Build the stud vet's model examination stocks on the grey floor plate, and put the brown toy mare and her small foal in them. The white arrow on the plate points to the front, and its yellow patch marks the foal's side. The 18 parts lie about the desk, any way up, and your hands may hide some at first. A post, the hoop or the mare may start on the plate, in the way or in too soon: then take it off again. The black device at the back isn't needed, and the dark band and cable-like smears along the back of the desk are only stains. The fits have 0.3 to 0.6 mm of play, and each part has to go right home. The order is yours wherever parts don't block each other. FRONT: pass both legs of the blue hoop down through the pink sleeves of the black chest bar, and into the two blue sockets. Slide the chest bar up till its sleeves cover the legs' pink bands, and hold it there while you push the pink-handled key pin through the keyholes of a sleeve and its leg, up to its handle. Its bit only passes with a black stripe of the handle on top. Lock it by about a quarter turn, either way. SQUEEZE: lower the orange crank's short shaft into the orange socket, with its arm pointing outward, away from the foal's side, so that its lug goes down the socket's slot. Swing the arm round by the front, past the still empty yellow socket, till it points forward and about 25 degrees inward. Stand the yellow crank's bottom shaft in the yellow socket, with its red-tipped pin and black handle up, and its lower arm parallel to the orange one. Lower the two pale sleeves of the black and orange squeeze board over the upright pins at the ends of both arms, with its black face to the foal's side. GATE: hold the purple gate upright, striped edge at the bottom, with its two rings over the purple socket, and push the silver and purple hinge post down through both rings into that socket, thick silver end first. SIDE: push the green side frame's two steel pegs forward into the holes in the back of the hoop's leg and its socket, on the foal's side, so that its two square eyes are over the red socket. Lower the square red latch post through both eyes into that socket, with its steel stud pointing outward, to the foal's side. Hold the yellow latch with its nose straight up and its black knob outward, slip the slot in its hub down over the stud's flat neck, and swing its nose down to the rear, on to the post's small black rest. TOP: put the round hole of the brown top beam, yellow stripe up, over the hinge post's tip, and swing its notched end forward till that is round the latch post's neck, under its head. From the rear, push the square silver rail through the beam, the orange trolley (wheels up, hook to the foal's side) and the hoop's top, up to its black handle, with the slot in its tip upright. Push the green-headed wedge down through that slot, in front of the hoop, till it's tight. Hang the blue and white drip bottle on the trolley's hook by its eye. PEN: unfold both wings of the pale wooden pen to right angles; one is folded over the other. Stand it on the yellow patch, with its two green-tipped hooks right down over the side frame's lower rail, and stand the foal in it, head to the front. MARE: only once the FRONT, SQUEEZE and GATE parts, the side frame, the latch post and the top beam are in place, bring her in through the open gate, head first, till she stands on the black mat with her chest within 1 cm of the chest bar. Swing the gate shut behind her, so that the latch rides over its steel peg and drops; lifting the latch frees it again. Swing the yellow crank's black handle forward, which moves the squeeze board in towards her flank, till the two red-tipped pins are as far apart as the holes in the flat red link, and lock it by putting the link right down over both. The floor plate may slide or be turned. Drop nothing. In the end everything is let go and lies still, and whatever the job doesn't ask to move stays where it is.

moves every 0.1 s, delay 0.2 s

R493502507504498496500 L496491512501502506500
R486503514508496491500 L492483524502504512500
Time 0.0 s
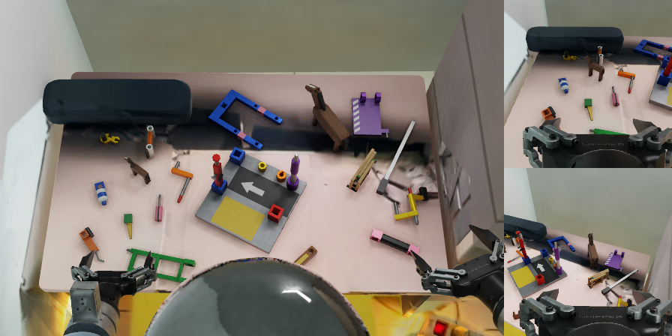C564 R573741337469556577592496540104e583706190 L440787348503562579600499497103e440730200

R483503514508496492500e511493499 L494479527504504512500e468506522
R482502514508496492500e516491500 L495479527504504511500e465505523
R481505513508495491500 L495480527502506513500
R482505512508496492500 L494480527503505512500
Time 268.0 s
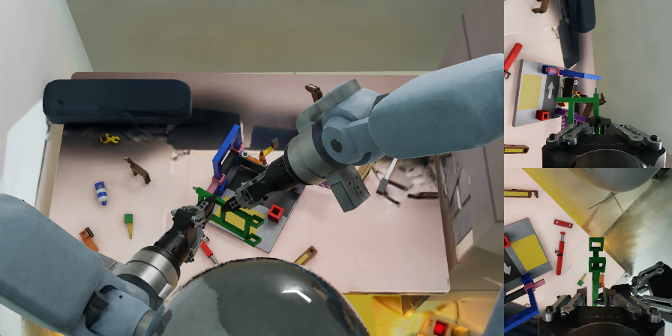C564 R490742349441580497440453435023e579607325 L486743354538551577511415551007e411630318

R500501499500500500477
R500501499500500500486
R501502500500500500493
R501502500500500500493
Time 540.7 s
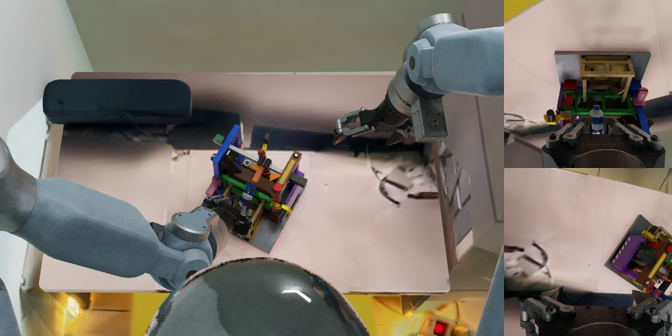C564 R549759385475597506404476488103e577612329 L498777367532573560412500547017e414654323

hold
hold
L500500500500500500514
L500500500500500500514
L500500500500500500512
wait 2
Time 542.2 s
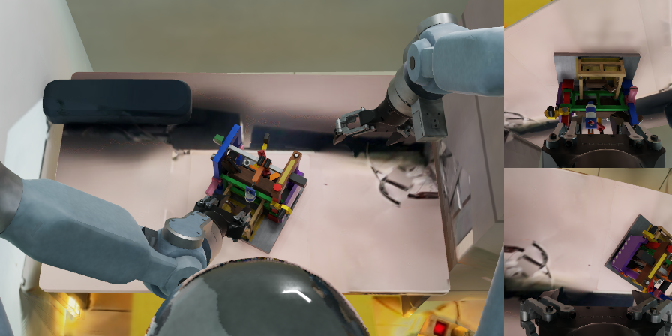C564 R549759385475597506404476488103e577612329 L493769363526574562410494544059e412648322

L468486498503496514532
L466487498502496514519
L475489500502498510506
L475490499501499509500e495490496
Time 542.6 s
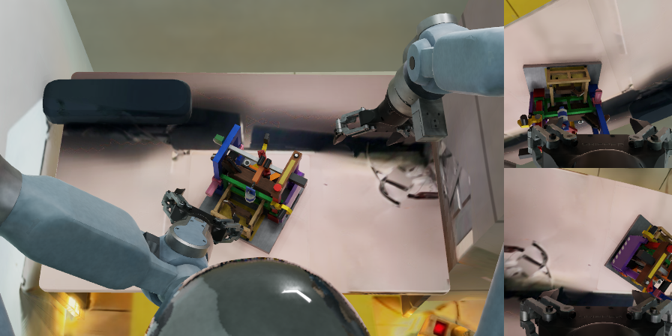C564 R549759385475597506404476488103e577612329 L477763362505575566411473536102e414641322

L469489499500498511500e493488494
L471488500500498510500
L484492501500499505500
L485494500500499504500
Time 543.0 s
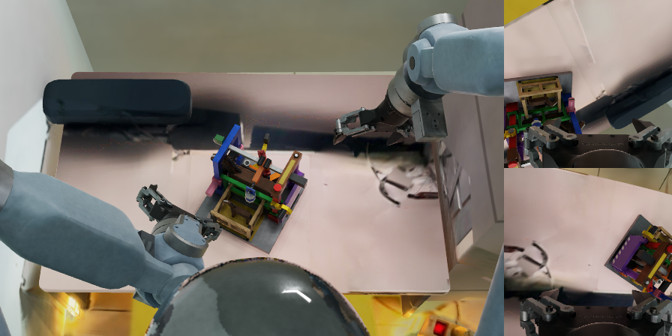C564 R549759385475597506404476488103e577612329 L468760362494575566414462535102e413637321

L483494500500499505500
L483494500499499505500
L486495500499500504500
L489495500
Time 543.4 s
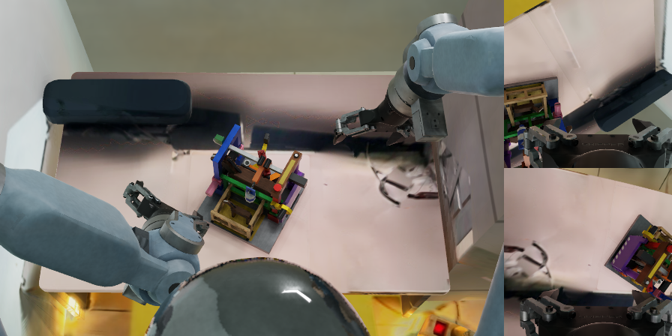C564 R549759385475597506404476488103e577612329 L462757362488575565416457534102e412633319

L491496499500500502500
L491497499500499503500
L491497499500499503500
L492497500500500503500
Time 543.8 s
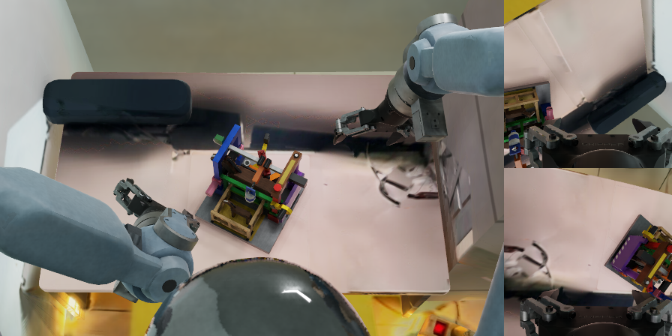C564 R549759385475597506404476488103e577612329 L458756362486575565418455534102e412631318

L493497500
L496499499
L498500499
L498500499
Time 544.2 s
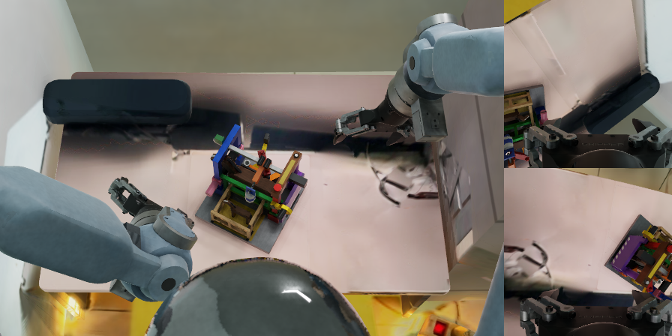C564 R549759385475597506404476488103e577612329 L457755362484574565418453534102e412630318

L498500499
L498500499
L498500499
hold
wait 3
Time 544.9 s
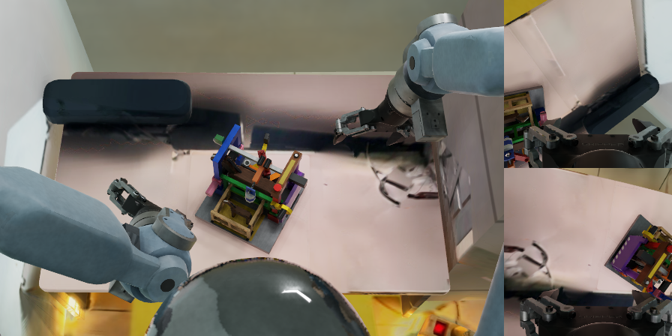C564 R549759385475597506404476488103e577612329 L456755361484575565419453534102e412630318

hold
hold
hold
hold
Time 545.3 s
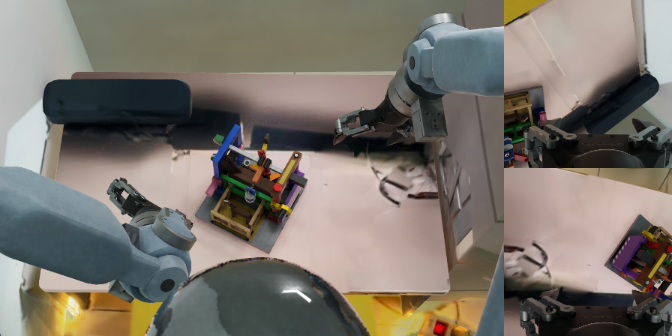C564 R549759385475597506404476488103e577612329 L456755361484574565419453534102e412630318

hold
hold
hold
hold
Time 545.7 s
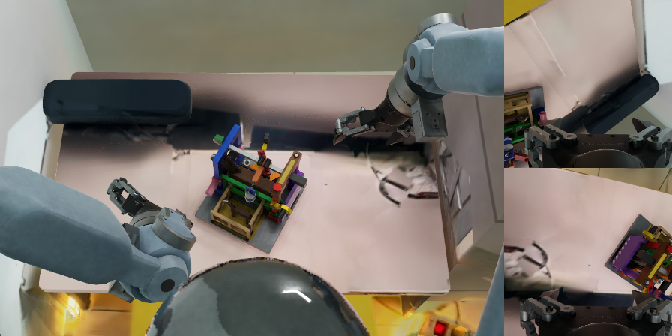C564 R549759385475597506404476488103e577612329 L456755361484574565419453534102e412630318

hold
hold
hold
hold
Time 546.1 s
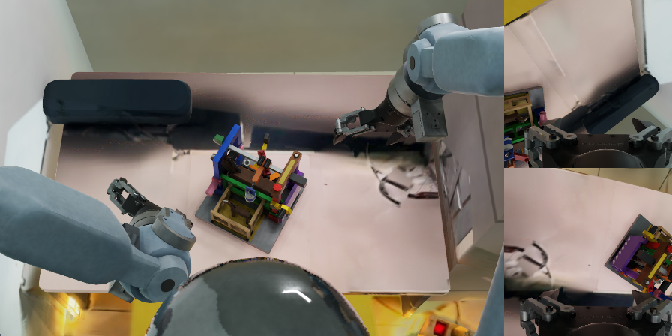C564 R549759385475597506404476488103e577612329 L456755361484574565419453534102e412630318

done
